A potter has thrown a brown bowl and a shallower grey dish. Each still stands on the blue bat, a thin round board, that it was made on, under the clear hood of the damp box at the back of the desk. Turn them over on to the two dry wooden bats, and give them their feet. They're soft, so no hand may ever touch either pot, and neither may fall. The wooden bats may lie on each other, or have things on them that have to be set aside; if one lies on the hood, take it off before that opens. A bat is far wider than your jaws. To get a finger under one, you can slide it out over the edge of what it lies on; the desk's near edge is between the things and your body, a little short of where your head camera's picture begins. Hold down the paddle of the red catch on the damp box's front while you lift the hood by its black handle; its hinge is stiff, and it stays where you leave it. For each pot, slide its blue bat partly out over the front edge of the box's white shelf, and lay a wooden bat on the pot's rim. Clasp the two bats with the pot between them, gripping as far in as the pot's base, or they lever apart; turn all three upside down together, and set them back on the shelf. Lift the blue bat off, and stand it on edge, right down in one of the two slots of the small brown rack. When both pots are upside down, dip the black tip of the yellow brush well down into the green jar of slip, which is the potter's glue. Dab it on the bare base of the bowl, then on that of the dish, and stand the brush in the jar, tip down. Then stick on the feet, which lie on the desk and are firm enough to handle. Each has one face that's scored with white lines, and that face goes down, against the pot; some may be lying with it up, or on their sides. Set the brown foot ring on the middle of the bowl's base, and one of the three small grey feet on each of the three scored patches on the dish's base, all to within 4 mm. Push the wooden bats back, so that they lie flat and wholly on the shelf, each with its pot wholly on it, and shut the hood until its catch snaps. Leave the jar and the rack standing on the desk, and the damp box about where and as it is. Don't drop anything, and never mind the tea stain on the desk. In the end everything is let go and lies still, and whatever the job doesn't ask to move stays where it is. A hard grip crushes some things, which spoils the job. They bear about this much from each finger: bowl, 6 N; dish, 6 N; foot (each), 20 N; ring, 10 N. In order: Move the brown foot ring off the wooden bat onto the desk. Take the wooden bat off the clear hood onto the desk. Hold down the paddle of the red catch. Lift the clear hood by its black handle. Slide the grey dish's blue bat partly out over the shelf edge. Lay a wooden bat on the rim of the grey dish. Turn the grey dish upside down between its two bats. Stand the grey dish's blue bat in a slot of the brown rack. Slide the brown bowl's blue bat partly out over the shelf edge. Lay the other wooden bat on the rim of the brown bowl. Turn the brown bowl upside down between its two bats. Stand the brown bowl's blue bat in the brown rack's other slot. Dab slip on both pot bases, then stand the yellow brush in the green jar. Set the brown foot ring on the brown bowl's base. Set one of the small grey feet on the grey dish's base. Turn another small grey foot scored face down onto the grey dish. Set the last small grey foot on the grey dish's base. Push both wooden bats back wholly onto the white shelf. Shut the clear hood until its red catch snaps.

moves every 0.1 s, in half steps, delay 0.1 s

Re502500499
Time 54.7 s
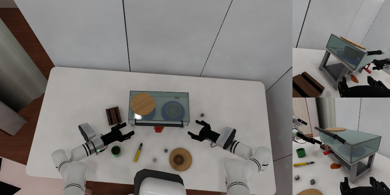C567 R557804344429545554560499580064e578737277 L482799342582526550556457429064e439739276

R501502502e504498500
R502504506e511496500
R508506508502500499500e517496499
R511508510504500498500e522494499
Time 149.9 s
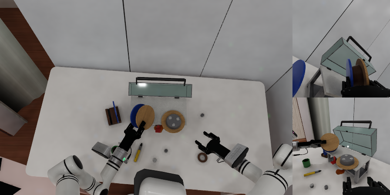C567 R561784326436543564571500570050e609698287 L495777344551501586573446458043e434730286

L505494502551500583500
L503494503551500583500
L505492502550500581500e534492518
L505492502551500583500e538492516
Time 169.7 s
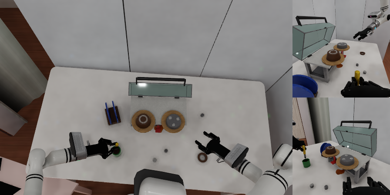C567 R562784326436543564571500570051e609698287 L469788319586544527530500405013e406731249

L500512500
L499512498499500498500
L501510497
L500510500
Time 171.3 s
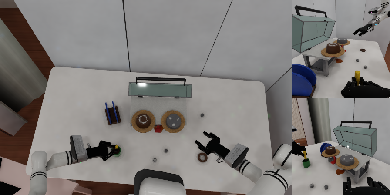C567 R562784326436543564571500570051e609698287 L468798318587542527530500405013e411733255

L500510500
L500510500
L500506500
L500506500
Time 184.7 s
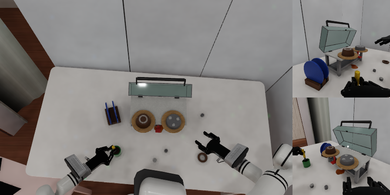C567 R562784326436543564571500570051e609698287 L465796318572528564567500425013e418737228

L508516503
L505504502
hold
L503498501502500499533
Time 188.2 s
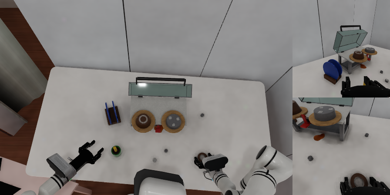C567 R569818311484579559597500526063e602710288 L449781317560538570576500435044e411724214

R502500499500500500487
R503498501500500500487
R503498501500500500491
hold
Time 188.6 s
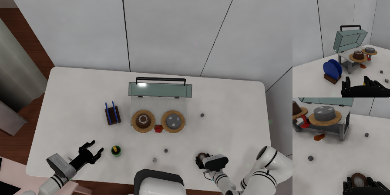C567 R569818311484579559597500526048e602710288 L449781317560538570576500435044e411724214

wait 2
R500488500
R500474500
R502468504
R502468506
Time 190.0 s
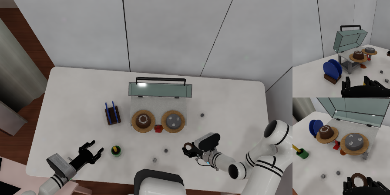C567 R547792319462582542586515549048e594674300 L449781317560538570576500435044e411724214

R411442545503486501500
R409444548504488500500
R403450548506488498500
R404456550507488497500
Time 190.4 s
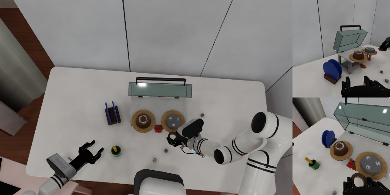C567 R531781327457581540582515556048e582662302 L449781317560538570576500435044e411724214

R401466553509490496500
R403476557510492493500
R404494555511492491500
R410510554513492490500
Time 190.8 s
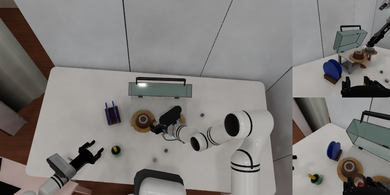C567 R512773340458580543579509561048e562655302 L449781317560538570576500435044e411724214

R437522536509494492500
R457524523505496496500
R482518508
R494508501e483504496
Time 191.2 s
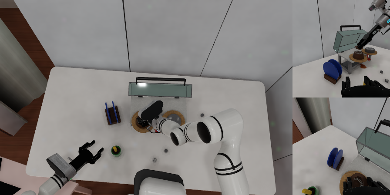C567 R498776349460579547577501564048e545659300 L449781317560538570576500435044e411724214

R500504496e489500496
R494500496
R497500497
hold
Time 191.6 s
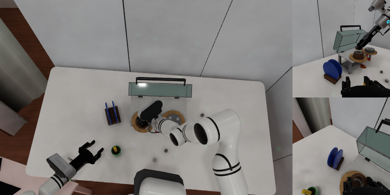C567 R497776349460579547577500564048e543659300 L449781317560538570576500435044e411724214

hold
hold
R500514500
R500524500
R504526498
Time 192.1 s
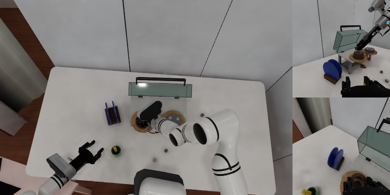C567 R497777349460579547577501564048e543660300 L449781317560538570576500435044e411724214

R504518498
R503512501
R501508502
R501504502
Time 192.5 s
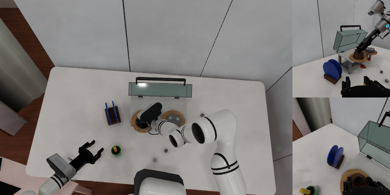C567 R497781349460579547577501564048e542663301 L449781317560538570576500435045e411724214

hold
R502500499501500497510
R502500499501500497510
R497500499500500500507
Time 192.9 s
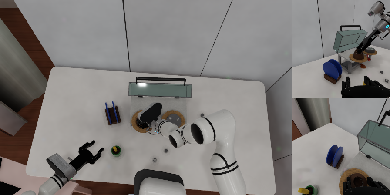C567 R498782349461579547577500564053e542664301 L449781317560538570576500435045e411724214

hold
hold
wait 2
R502486499
R502472499
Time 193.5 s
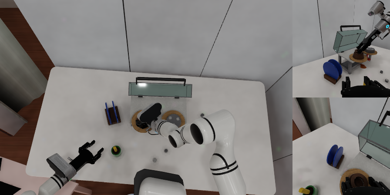C567 R497782349461579547577500564057e541664301 L449781317560538570576500435045e411724214

R503462501
R503460501
R517474479502486499500
R534488457501472497500
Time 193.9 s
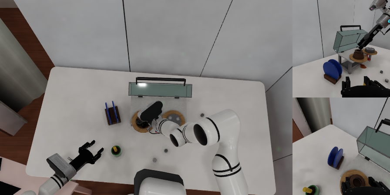C567 R498775347460579546575499566057e544658300 L449781317560538570576500435045e411724214

R554524438498472496474
R560546433499476498474
R563570425497476499485
R557576430498476501500
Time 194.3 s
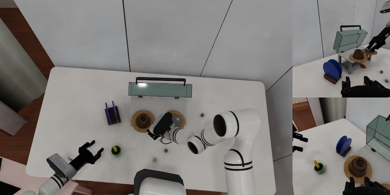C567 R508781334453580537559497581033e558662304 L449781317560538570576500435045e411724214

R554586433496474502500
R550594435496472502500
R551598452496472502500
R545596459495470504500
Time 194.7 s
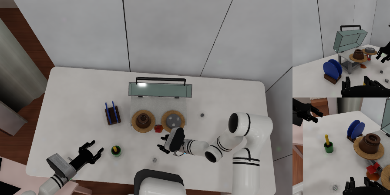C567 R519798323446580526541498591032e573679307 L449781317560538570576500435045e411724214

R542576476499476503500
R535556481498482501500e512550493
R513526490499490503500e495524498
R495506493501494502500
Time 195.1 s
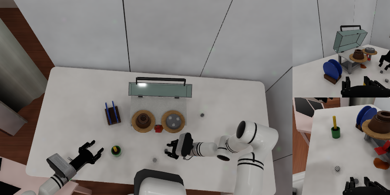C567 R527812319441579517528500596032e582692305 L449781317560538570576500435045e411724214

R494500496
hold
hold
R494520502
R487538506
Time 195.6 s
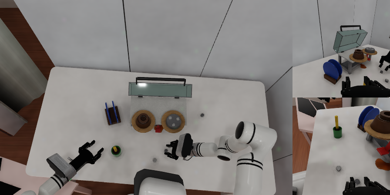C567 R526812318440579516526500596032e581693305 L449781317560538570576500435045e411724214

R488534497
R492520492
R497510497
R499504498
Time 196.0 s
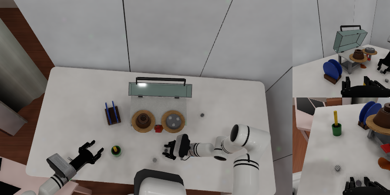C567 R524818319440579516527500596032e579699305 L449781317560538570576500435045e411724214

R501502497500500500494
R501500497500500500494
R499500498500500500487
R500500500500500500487
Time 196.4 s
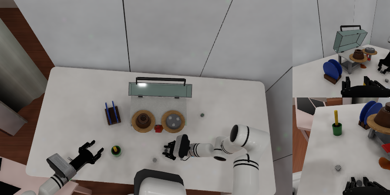C567 R524818319440579516526500597025e579699305 L449781317560538570576500435045e411724214

R501500502500500500489
R500500500500500500494
hold
hold
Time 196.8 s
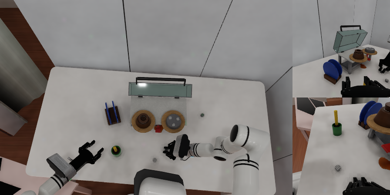C567 R524818319440579516526500596015e579699305 L449781317560538570576500435045e411724214

hold
R500500500500500500506
R500486500
R500474500
R501466506
R503466507
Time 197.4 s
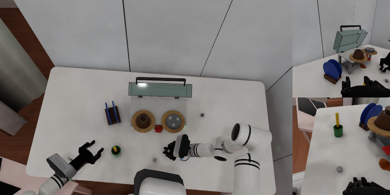C567 R524815318440579516526501597015e580696305 L449781317560538570576500435045e411724214

R501452513504514498500
R500436520507528497500
R504416529504538498500
R500400541504540500500
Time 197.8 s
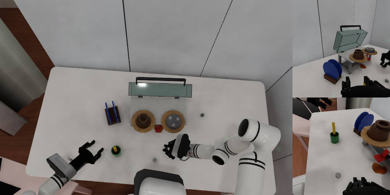C567 R523804319444579525537497593015e581686305 L449781317560538570576500435045e411724214

R495394559507534501500
R496398561504530500500
R500408576503532501500e465406485
R503420588501532502500
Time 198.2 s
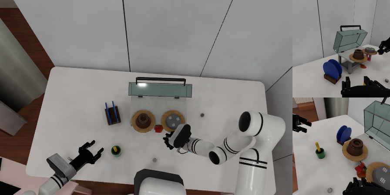C567 R523787328451578538557496582015e576670306 L449781317560538570576500435045e411724214

R516458593501528502500
R524490596499526503500
R529512568494518501500
R523518543496510500500
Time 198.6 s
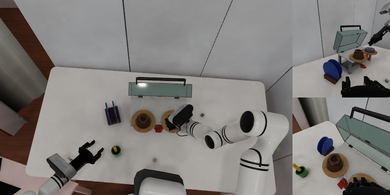C567 R525778346459578547574499567015e574660303 L449781317560538570576500435045e411724214

R514514518
R503506503
hold
hold
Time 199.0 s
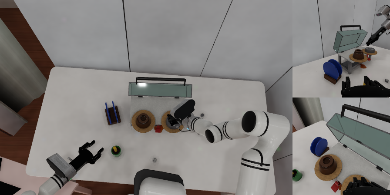C567 R528780352461579547577500564015e576663304 L449781317560538570576500435045e411724214

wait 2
R498512501
R496524502
R497524497
R497518497
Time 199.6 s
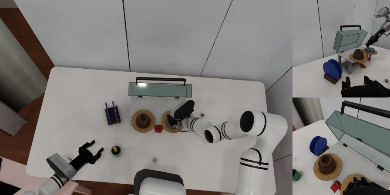C567 R528783352461579547577500564015e575665305 L449781317560538570576500435045e411724214

R498510501
R498508501
R498504501
hold
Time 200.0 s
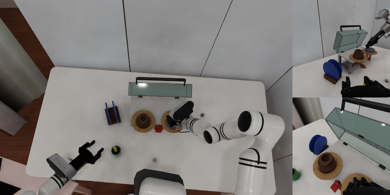C567 R528785352461579547577500564015e575667305 L449781317560538570576500435045e411724214

R500500500500500500514
R500500500500500500510
R500500500500500500505
hold
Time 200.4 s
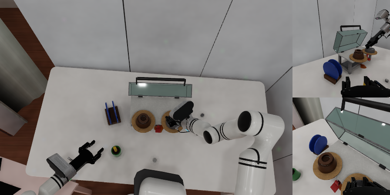C567 R528785352461579547577500564025e575667305 L449781317560538570576500435045e411724214

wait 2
R501486497
R501470497
R505462502
R506460504
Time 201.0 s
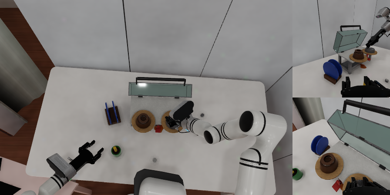C567 R528781351460579547577500564025e577665304 L449781317560538570576500435045e411724214

R499464483502488510500
R491464465503472518500
R507498431503472516508
R509522409503476512508
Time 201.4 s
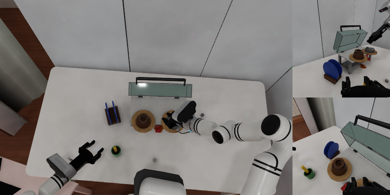C567 R523774345447573542566505575026e589665300 L449781317560538570576500435045e411724214

R492544395499480509505e537552490
R486550406502486506500
R476562410503488501500
R474570420500492500500
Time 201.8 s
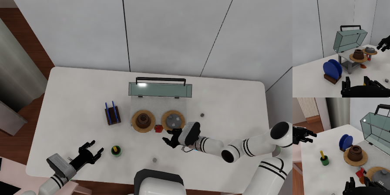C567 R523781328438570536555506584032e599674297 L449781317560538570576500435045e411724214

R474582429499496498500
R473590433499496494500
R468590440497498493500
R463588449498500494500
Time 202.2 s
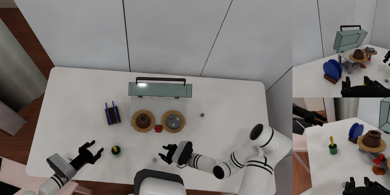C567 R519798314439572534551502586032e592691301 L449781317560538570576500435045e411724214

R469568463498500496500
R475548472498500496500
R488522488
R496508491
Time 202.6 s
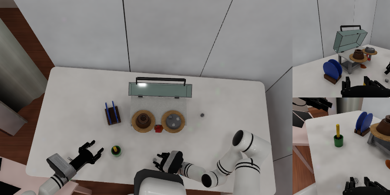C567 R513812307442574534550500586032e583706301 L449781317560538570576500435045e411724214

hold
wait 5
R495518504
R489538509
R486530502
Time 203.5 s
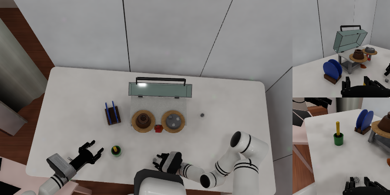C567 R513814307443574535551499586032e582708301 L449781317560538570576500435045e411724214

R489516496
R494506496
R497502499
R497500499498500501494
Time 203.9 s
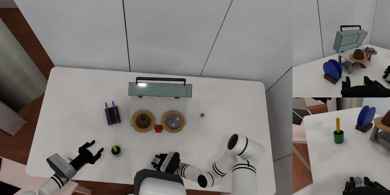C567 R511819307443574534551499586032e580712299 L449781317560538570576500435045e411724214

R497498499500500500494
R498498501500500500487
R497498499500500500487
R498500501500498500489
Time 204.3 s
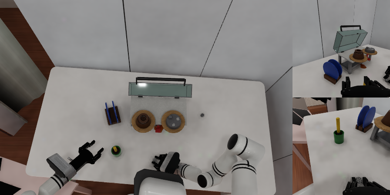C567 R511819307443575534551500586023e580712299 L449781317560538570576500435045e411724214

R498500501500500500495
hold
hold
hold
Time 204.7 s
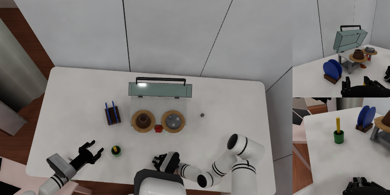C567 R511819307443575534551500586016e580712300 L449781317560538570576500435045e411724214

R500500500500500500506
R500486500
R500474500
R502468506
R503468507
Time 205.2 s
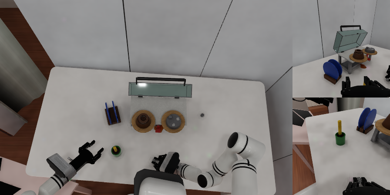C567 R511815306442575533550500586016e580709300 L449781317560538570576500435045e411724214

R505478507485522511500
R505490507467544521500
R515500500453562527500
R517500495443574533500
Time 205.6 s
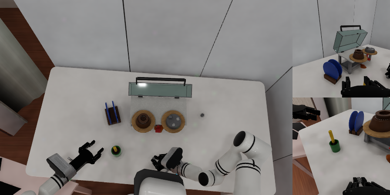C567 R510811307441573534567521571016e585708299 L449781317560538570576500435045e411724214

R526504489438576533500
R527506486438576533500e561520450
R527508486439576535500
R524508485439576535500
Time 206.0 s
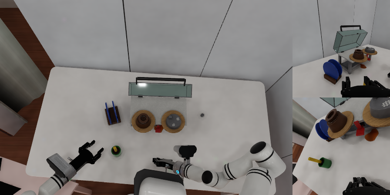C567 R512810306441573534580557517016e597711291 L449781317560538570576500435045e411724214

R528512484438576533500
R525510483438576533500
R524510481437576536500
R523510482437576536500
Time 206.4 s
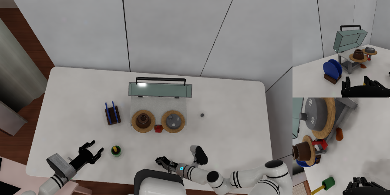C567 R515810304440572535544566440016e607718276 L449781317560538570576500435045e411724214

R524514479437574536500
R520512481438574538500
R520512481439572535500
R516510482441568534500
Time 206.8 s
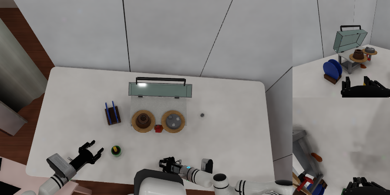C567 R519812302440571536484533407016e612722262 L449781317560538570576500435045e411724214

R510508487455550526500
R506508489469536518500
R502504495486518508500
R502504495496504502500
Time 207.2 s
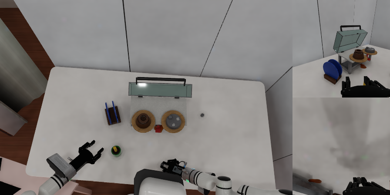C567 R520813300440571536450501413016e613723255 L449781317560538570576500435045e411724214

hold
hold
R502518499
R502536499
R499530498
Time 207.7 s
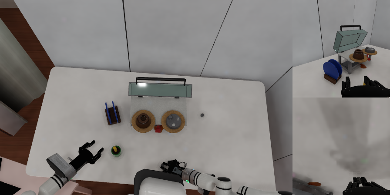C567 R521815300440572535450500414016e612724254 L449781317560538570576500435045e411724214

R495516498
R497506499
hold
R500500500500500500514
